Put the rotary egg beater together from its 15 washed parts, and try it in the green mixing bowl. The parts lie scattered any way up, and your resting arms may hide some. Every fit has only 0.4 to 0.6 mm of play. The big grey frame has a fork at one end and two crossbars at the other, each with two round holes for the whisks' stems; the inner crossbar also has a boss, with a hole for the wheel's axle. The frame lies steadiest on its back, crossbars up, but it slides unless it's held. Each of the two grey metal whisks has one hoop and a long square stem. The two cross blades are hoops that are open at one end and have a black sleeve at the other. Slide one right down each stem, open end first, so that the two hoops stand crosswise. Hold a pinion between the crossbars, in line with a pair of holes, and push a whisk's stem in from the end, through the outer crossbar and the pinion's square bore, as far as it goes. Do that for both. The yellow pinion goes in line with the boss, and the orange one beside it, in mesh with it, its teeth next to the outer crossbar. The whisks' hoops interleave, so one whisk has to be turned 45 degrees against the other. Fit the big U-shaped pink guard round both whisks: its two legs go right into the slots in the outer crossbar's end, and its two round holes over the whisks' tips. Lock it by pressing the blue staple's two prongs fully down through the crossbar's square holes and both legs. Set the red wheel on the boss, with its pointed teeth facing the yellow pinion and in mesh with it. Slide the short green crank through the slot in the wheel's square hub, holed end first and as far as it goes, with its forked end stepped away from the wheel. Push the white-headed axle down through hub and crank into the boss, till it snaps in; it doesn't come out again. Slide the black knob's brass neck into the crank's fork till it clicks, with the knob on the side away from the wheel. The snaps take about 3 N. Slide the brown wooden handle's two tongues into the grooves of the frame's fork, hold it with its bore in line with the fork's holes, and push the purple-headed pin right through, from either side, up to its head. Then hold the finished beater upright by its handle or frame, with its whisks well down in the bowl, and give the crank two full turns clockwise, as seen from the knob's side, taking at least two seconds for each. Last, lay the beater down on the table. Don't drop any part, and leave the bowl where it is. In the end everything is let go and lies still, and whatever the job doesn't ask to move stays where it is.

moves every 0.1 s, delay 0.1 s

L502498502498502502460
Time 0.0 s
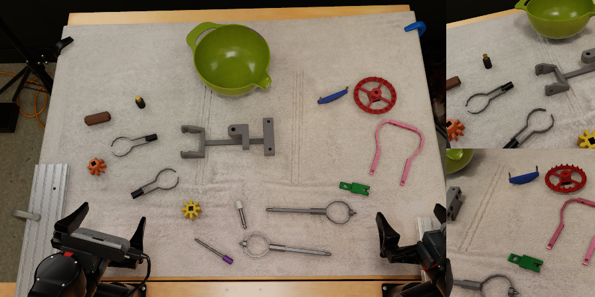C569 R566692292483548586598512514100 L439687293519545587596508475100

L504496505497504505460
L508493512493508509460
L512489517491512513464
L516488523490515514477
L519489526489517514491
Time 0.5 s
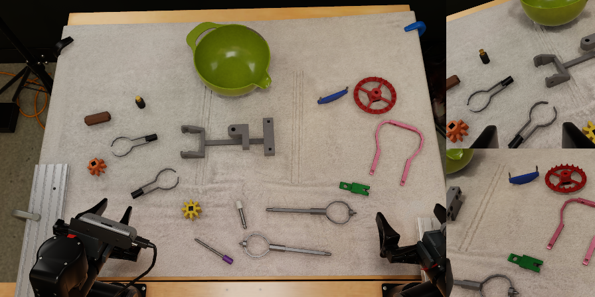C569 R566692292483548586598512514100 L441686297519554582593516467035

L521492530489519514500
L523494532489519513500
L524498534489520512500
L525500536489520512500
L526505537490521511500
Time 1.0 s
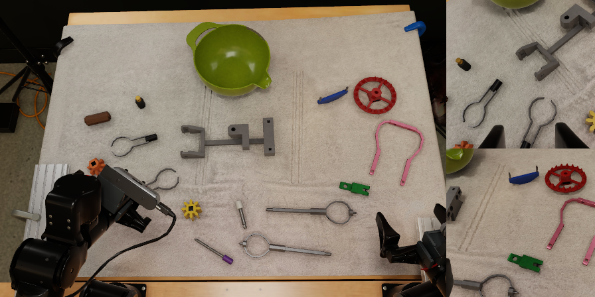C569 R566692292483548586598512514100 L447685309524572565578526443030

L526508537490520510500
L520507526493515506500
L520509526493515505500
L522513528493516505500
L521511525494514504500
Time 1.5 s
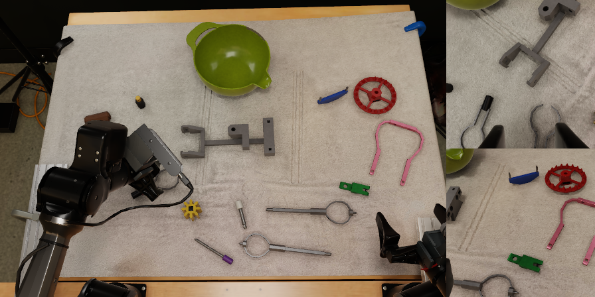C569 R566692292483548586598512514100 L454689321525583549560527424030

L522516525493515504500
L523519527493515504500
L522519526493515504500
L522523525493515503500
L523525525493515503500
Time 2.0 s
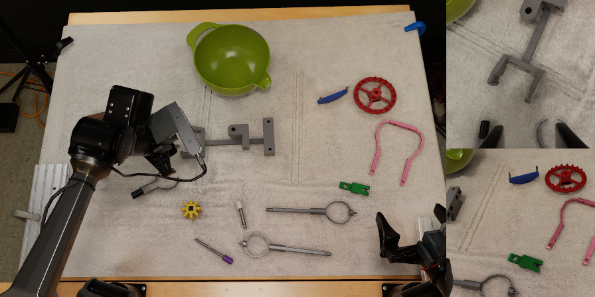C569 R566692292483548586598512514100 L461698331526590534542522412030

L523527524493515502500
L523529523493516502500
L523531522493516501500
L523533521493516501500
L518523514495511500500
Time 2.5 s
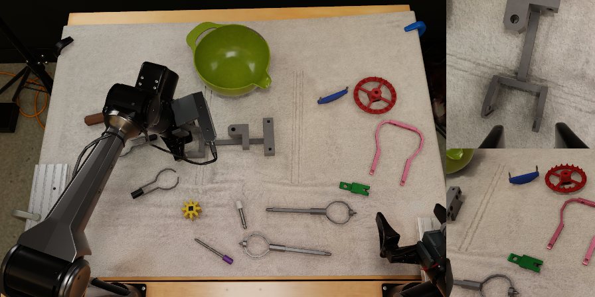C569 R566692292483548586598512514100 L467711340525595519523513404030

L517522512496510500500
L517522511496509499500
L517523511496510499500
L515521509496509499500
L514517508497508499500
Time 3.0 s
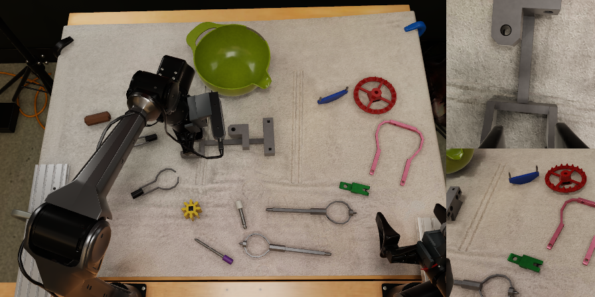C569 R566692292483548586598512514100 L471721345524597509511506401030

L512510506498506498500
L511508504498505498500
L510507503498504498500
L510508502498504498500
L510508502498504498500
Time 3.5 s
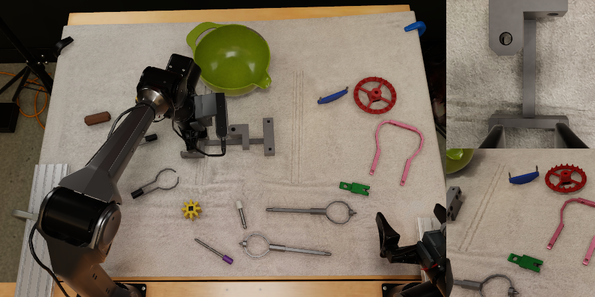C569 R566692292483548586598512514100 L473726347524597504505503400030

L510508502498504498500
L510507502498504498500
L509505502499503498500
L508502501499502498500
L507500500
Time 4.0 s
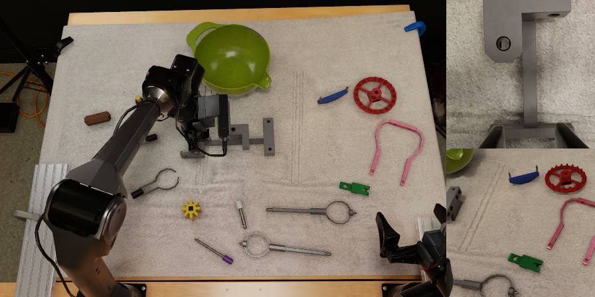C569 R566692292483548586598512514100 L474729347524597502502501400030

L507500500
L507500500
L507499500
L506499500
L504500500
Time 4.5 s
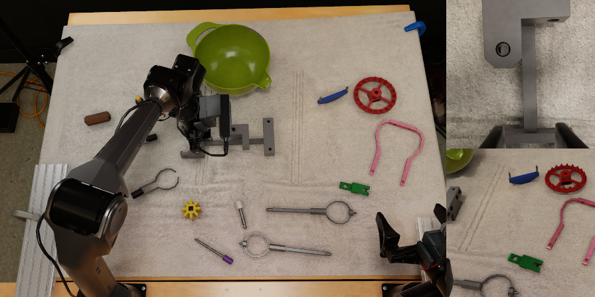C569 R566692292483548586598512514100 L475729347525597501501501400030

hold
hold
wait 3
L503510500
L505518500
L506523499
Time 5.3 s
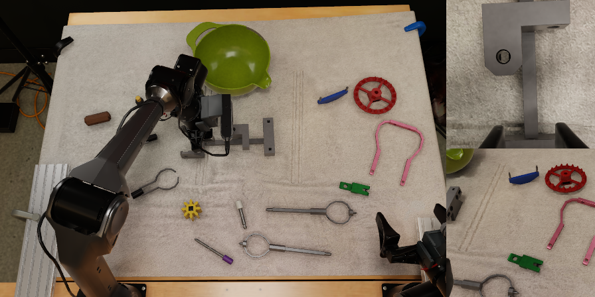C569 R566692292483548586598512514100 L476730348526597501500501400030

L504519497
L503517497
L502515498
L502515498
L501514497
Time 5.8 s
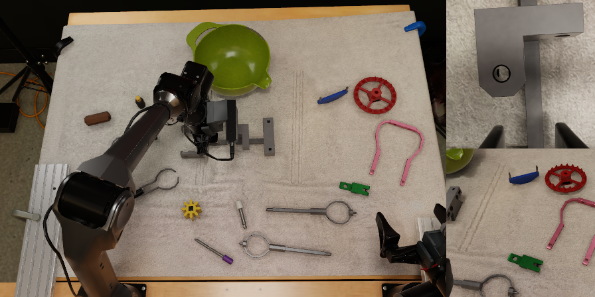C569 R566692292483548586598512514100 L479737348526596502499502400030

L501513497
L501512497
L501512497
L500511497
L499509497
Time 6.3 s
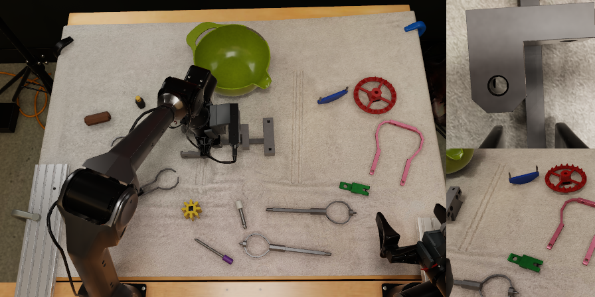C569 R566692292483548586598512514100 L480740348526596502499502400030

L499506497
L498504497
L498504497
L498504496
L498504497
L498503497
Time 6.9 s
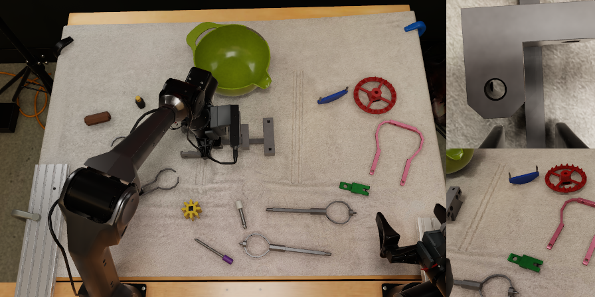C569 R566692292483548586598512514100 L480742348526596501499501400030

L499501498
hold
hold
hold
hold
L500500501500501501470
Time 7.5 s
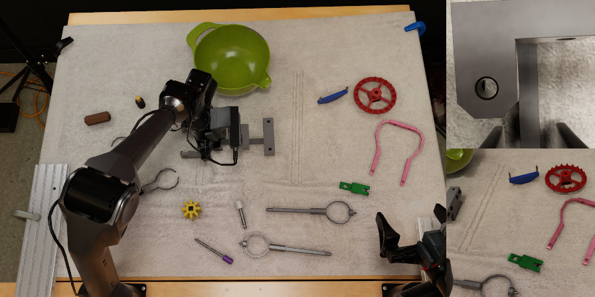C569 R566692292483548586598512514100 L479742347526597501500501400030

L500500501500501501470
L500499501500501501484
L499499501500500501489
L499500501500500501489
L499500501500500500489
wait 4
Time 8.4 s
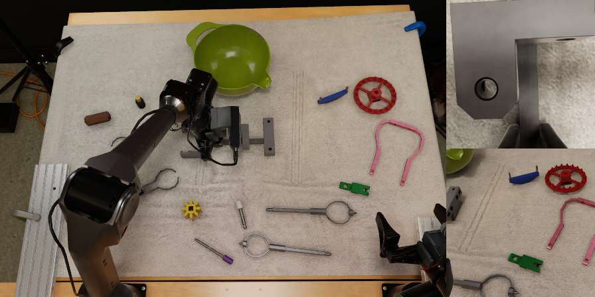C569 R566692292483548586598512514100 L480742347526597500500501400012

L500494500
L500488500
L500475500
L500463501
L499458501502501499490
L497457501503502498490
L492479499502506498490
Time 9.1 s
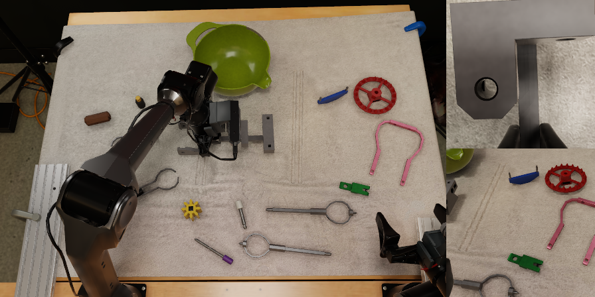C569 R566692292483548586598512514100 L479735346523597498499499400012

L488499498502509498490
L489506498502507498490
L492511497501505498490
L496513499501504498490
L499512500502503497490
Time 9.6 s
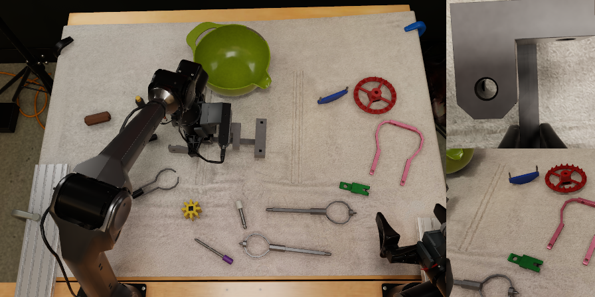C569 R566692292483548586598512514100 L474735346523597497491499400012

L499513500501503497490
L499511499501502498490
L500508499
L501507500
L501507500
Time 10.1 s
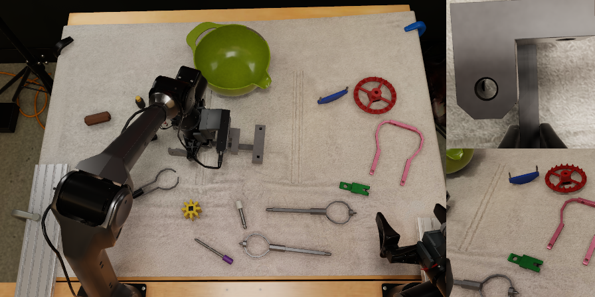C569 R566692292483548586598512514100 L473740345523597497488500401012

L501508500
L501507500
L501504500
L501503499
L501503499
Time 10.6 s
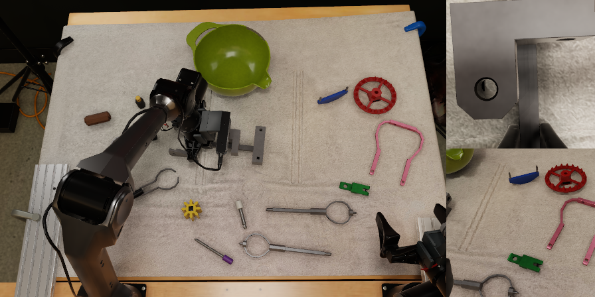C569 R566692292483548586598512514100 L474742346523597498487501401012

L501503499
L500503499
L500503499
L501502498
L500502499
L500501499
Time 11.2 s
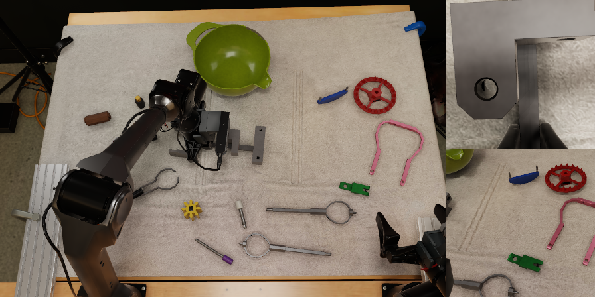C569 R566692292483548586598512514100 L474742346525597498487501401012

hold
hold
R499503501498498497460 L499500500500500500514
R498505501497496495460 L500500500500500500514
R495510503494491491460 L500499500500500500511
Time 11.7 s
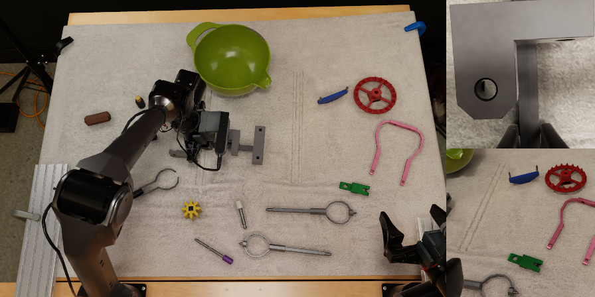C569 R566692292482549585598511514077 L474742346525597498487501401019

R494513504493487487465
R492515505491483485478 L499495501
R490516505491480485492 L498492501
R489516505491479486500 L495483501
R491515505491479487500 L494475501
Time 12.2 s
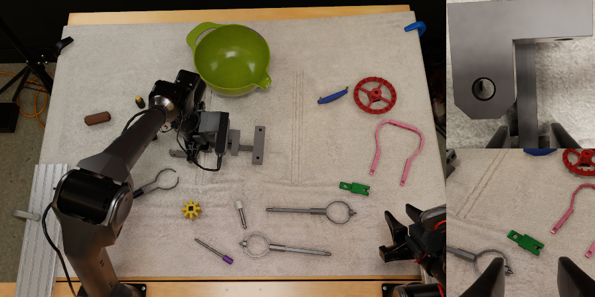C569 R563699293477562575595498531033 L473742345525597497488500401024

R491515505492479489500 L488469501501499499500
R490515506492478490500 L483465501
R489515506493478491500 L474469497502496497500
R489515507493477492500 L467474494501494496500
R489514508494477495500 L463481489501491495500
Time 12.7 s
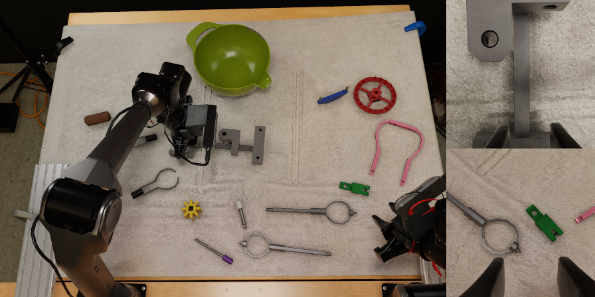C569 R560707295468576556581492557033 L466733345525597498492500400024

R489513509495476497500 L461487484500491495500
R492507507498483498500 L473491486500494496500
R492507508499483500500 L474491486501493495500
R491509509499482501500 L472491484501492495500
R492508508499484501500 L478491486501494495500
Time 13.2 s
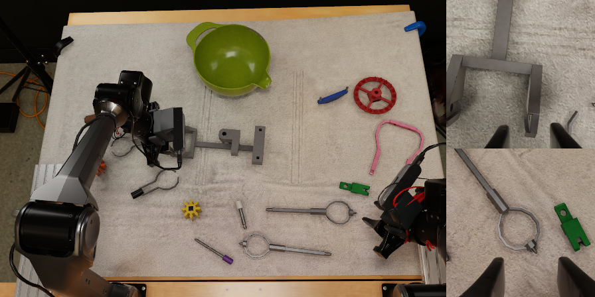C569 R556714297458582539563496578033 L452730340529596501506499400024

R492509508500483503500 L476492485502493495500
R491512509500481504500 L474493481503492495500
R492509509500484504500 L480493484503493495500
R491510509501484506500 L478494481503492495500
R490512510502483508500 L477495478503491495500
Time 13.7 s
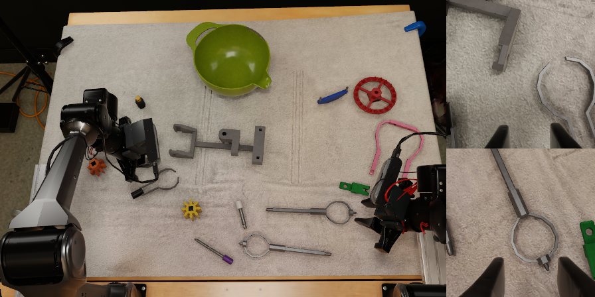C569 R553720298447581524544502590033 L440730332534594505519498402024

R492510509502486507500 L483495481503493495500
R491511509503486508500 L483496480503492495500
R492511509504486509500 L485496480504492495500
R491511509504487510500 L486497479504492496500
R494506507504491507500 L491497487503495497500
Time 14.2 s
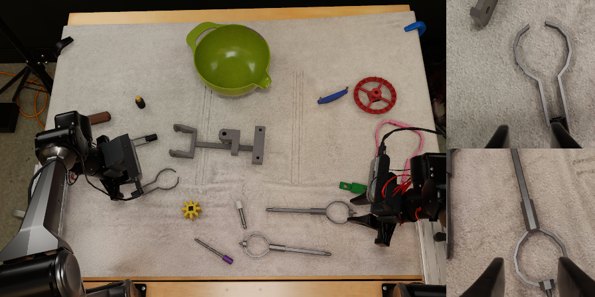C569 R549726301435575512525506597033 L432730323537592511532498405024

R495506507504493507500 L494497489503496497500
R495507507504493508500 L495497490504497497500
R494508507504493508500 L495497489504496497500
R495506506504494507500 L496497491503497498500
R496505505504495506500 L497496493503497498500
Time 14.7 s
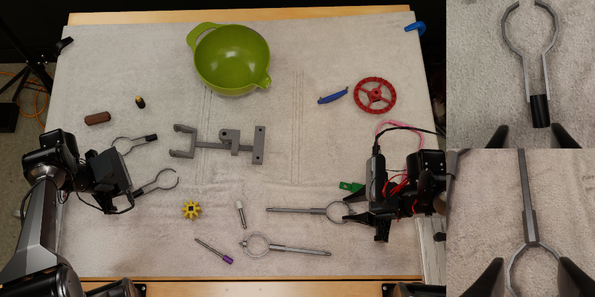C569 R547730302427568508515505599033 L429730317539591515540498408024

R497503504503496505500 L498496495503499498500
R497504504503496505500 L499497495503499498500
R496504504503497506500 L499497494503498498500
R496505504503497506500 L499497494503498498500
R497503503503497505500 L500497496503499499500
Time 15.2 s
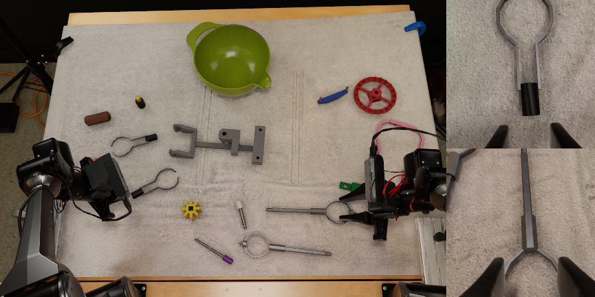C569 R546732304423563506510503599033 L427731314539590518544498410024

R498502502502498503500 L501496499503500499500
L501496501503501499500
L501496501503501499500
L502496502503501499500
L502496501
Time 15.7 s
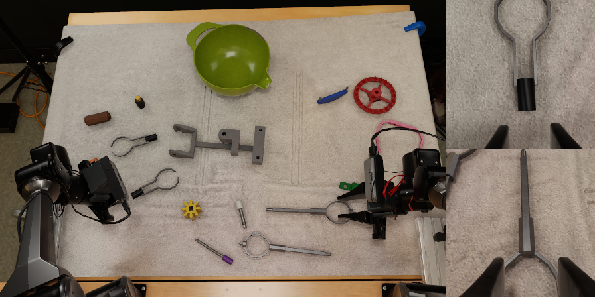C569 R545732304421561506508501600033 L427731313539590519545499411024

L502497501
L501498501
hold
hold
hold
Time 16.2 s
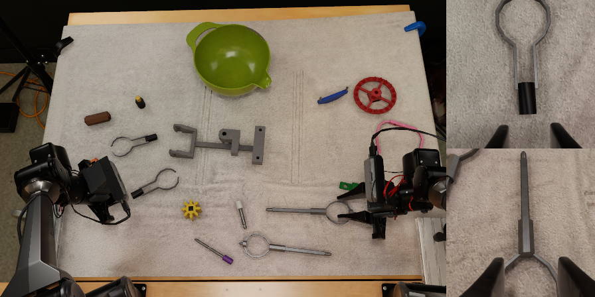C569 R545732304420560506508501600033 L427730314540589520544500410024

R492506500 L504509503500500500508
R485512500 L508517505500500500508
R481515499 L510521505
R486512498 L508518503
R488510498 L507516503
R489509497498500500500 L507515502
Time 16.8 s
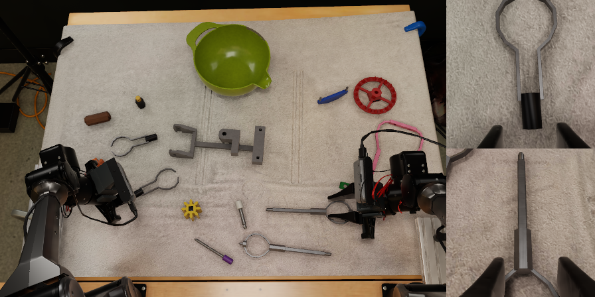C569 R540736305420560507507499600033 L429735315540589522544503410032

R489510497 L507515502
R491509497 L506514501
R492508497 L505513501
R492508497 L505512501
R493509497 L505512500
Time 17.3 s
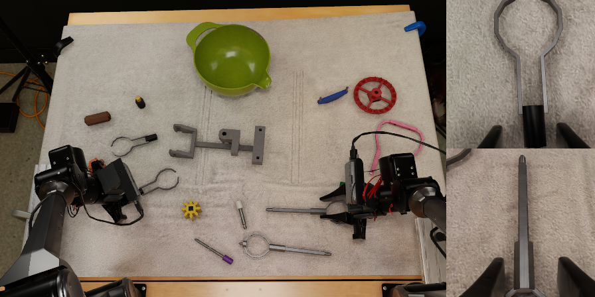C569 R537738305420559506507499600033 L431738317540589522544503410032

R494508497 L505511500
R496507497 L504509499
R499505497 L502507499
R500505497 L501506498
R501504497 L501505498
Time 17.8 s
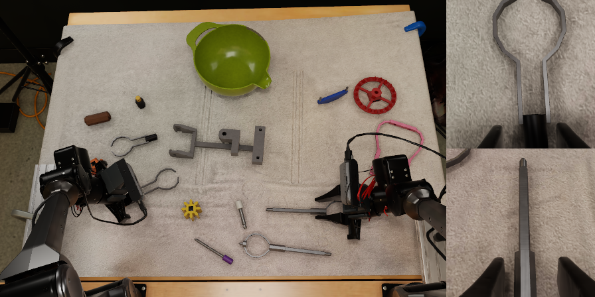C569 R534740305419559506507499600033 L432740317540589523544503410032

R501504497 L501505498
R501504497 L501505498
R501504497 L501504498
R501502498 L501502499
hold
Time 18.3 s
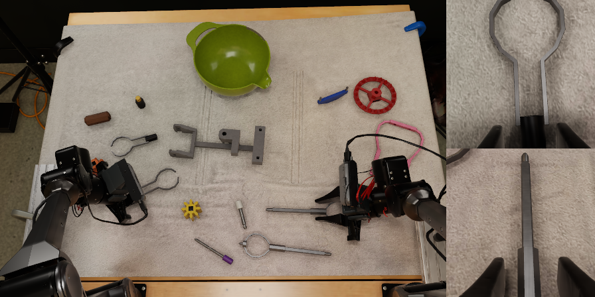C569 R535741305420560506507501600033 L433741317541589521544501410032

hold
hold
hold
R500500500500500500467 L499500499500500501468
R500500500500500500467 L500500500500500500468
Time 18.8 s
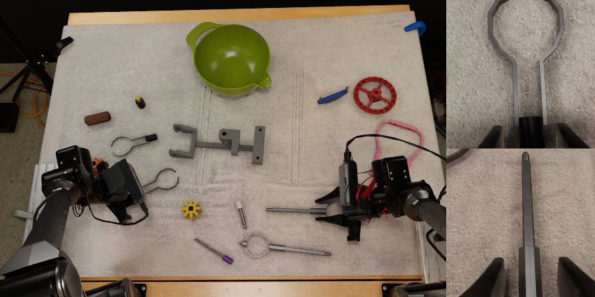C569 R535741305420560505507501600026 L433742317540589521544501410025

R500501500500500500482 L500500500500500500482
R501502500499500500488 L500500500500500500486
R501502500499500499488 L500500500500500500486
R501502500500500499488 L500500500500500500487
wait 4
R500496500500500500490 L500493500
R499492500 L500487500
R499482501499500501490 L500474501
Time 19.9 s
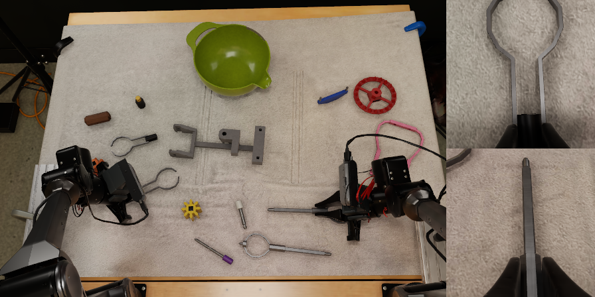C569 R534740305420560505507501600013 L433741316540589520544500410014

R499473502 L500461504502501501490
R499467506498502503490 L504459512506505500490
R498465510497503504490 L509464517509508500490
R498468513493505506490 L516473523512513499490
R497471514490506507490 L522478528515517499490
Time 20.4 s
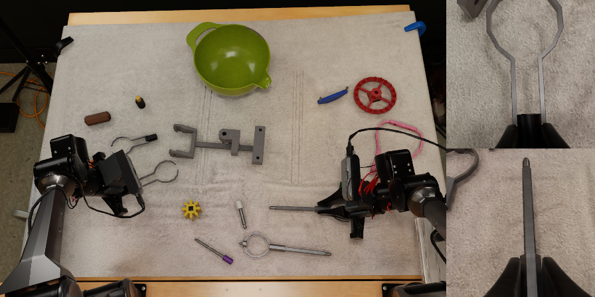C569 R535734305421561503509507599014 L434731319540589521540503408014

R496473515488507508490 L526481531517519498490
R496475516486508508490 L527483533518519497490
R496475516485508508490 L529484532518519497490
R496475516485508508490 L531483531518519497490
R496475515485508508490 L533483530518519496490
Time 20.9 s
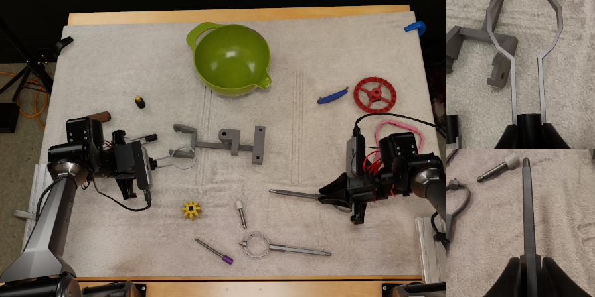C569 R535727310418557500518526595014 L444726329548583527517522404014

R497476515485508509490 L534482529518519496490
R497475515485508509490 L536481526518519496490
R497475516485508509490 L537481524518519496490
R496475516486508508490 L539480522518519495490
R497475516486508508490 L539480520518519495490
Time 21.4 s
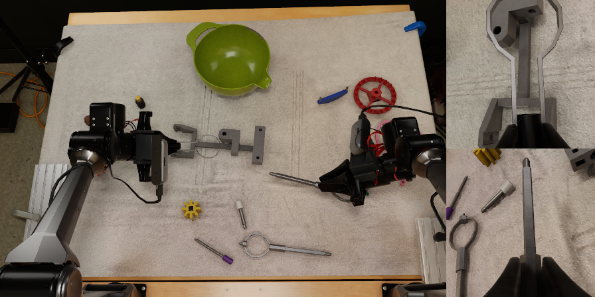C569 R535722315415552497526548584014 L458722339558575530494542409014

R497475516486508508490 L540479518518519495490
R497476515487508508490 L537480515517518495490
R497479512490506507490 L529483512513514496490
R498481510493505506490 L524485509511511496490
R498482509495504506490 L521486507509510496490
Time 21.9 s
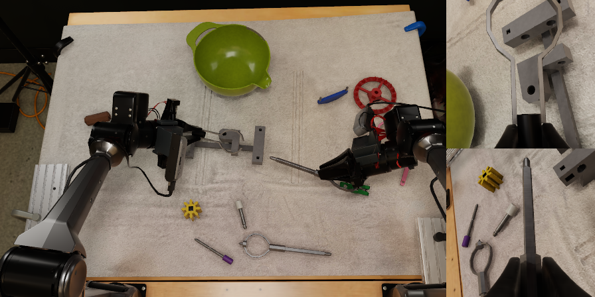C569 R534717319412547496531564570014 L471718344569567529477558422014

R498483509496504506490 L520486506509509496490
R498483508496503506490 L518486506508508497490
R498484508497503505490 L515487506507506497490
R498485506499502505490 L511489505505505497490
R498486506500502505490 L510489505505505497490
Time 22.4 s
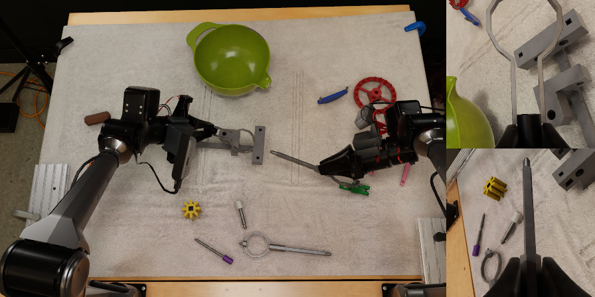C569 R534715321411545496532570564014 L477716345573563528471564429014

R498486506500502505490 L510489504505505497490
R499486507499502505490 L511489504506505497490
R499485507499502505490 L511489504506505497490
R499486506500501505490 L509490504505504497490
R498487505501501504490 L506491504503503498490
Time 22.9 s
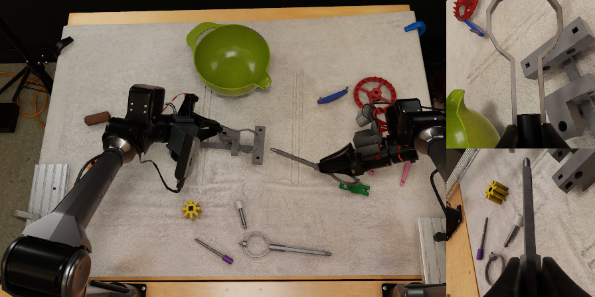C569 R534714321410544496533572561014 L480716345575561527469568433014

R498488505502501504490 L504491503502502498490
R498488505502501504490 L503491503502501498490
R498488504503501504490 L503492502
R499489504503500503490 L503492502
R499492503503500502490 L502493502
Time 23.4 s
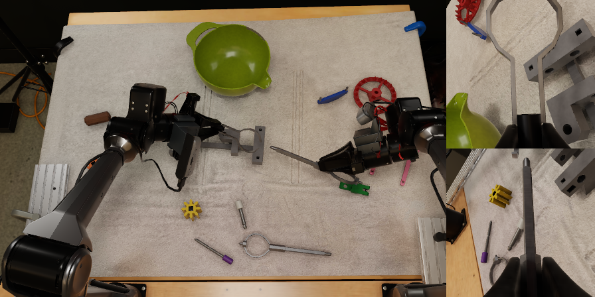C569 R534713322409542496531574560014 L481715346575560527469569434014

R500494502 L501494502
R500497500 L501496501
L500498501
hold
hold
